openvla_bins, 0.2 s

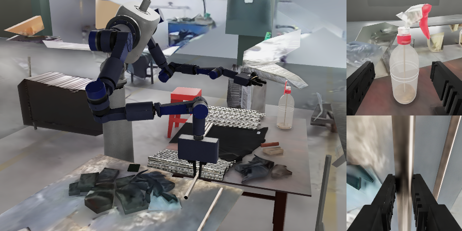R 93 223 1515, 0 94 35, 95 10 -28, 13. L 516 -185 2295, 80 32 -50, -59 29 -76, 49. Base. Camera 850, 0 -94 -34

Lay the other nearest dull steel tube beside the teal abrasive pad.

127 148 93 128 131 129 0 128 128 128 128 128 128 152 128 128 128
